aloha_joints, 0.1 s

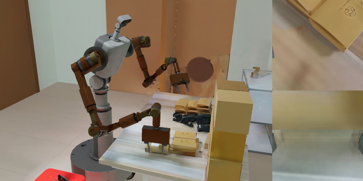R joints 144 -65 -84 -87 29 119 -87, 634 -440 27, 0 0 -100, 99 16 0, 70. L joints 55 80 -91 -124 -32 96 12, 587 364 123, 43 -44 -79, -72 -70 0, 84. Base. Camera 1067 -1713 892, -38 86 -34, 92 40 0
[0.954, 1.391, -1.587, -2.159, -0.566, 1.668, 0.215, 1.00, 2.511, -1.127, -1.460, -1.514, 0.504, 2.073, -1.524, 0.83, 0.000, 0.000, 0.000]

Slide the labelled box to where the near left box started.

[0.954, 1.391, -1.587, -2.159, -0.566, 1.668, 0.215, 1.00, 2.510, -1.136, -1.466, -1.514, 0.498, 2.071, -1.521, 0.83, 0.000, 0.000, 0.000]
